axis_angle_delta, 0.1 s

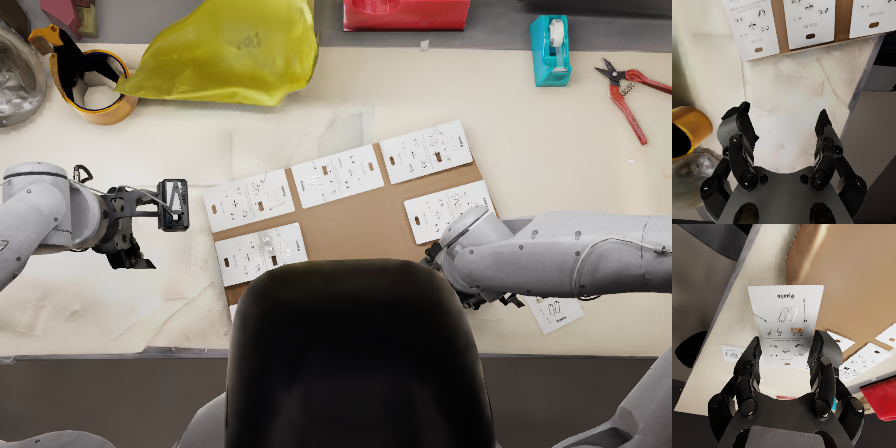R 263 -161 81, -4 7 -100, 75 66 2, 67. L 331 279 113, 5 -32 -95, -99 -10 -2, 83. Camera 118 2 1316, 19 0 -98, 0 -100 0

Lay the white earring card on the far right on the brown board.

right position: -1.0 7.8 -0.8; rotation: -0.03 0.06 -1.00 16.7; gripper: 6.0
left position: 0.0 0.0 0.0; gripper: 8.4
